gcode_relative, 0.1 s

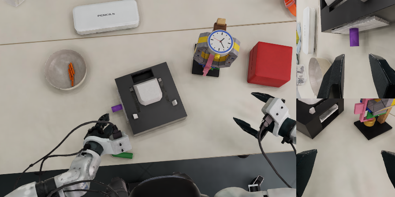R 239 -258 112, 63 63 -45, 70 -71 -1, 83. L 256 113 65, 72 -34 -61, -67 -13 -73, 31. Camera 93 22 938, 24 -3 -97, -12 -99 0

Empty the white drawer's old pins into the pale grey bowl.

T1 G91 G1 X0.0 Y0.0 Z0.0 A0.0 B0.0 C0.0 S82.6
T2 G91 G1 X0.7 Y0.8 Z-0.4 A0.0 B0.0 C0.0 S32.0
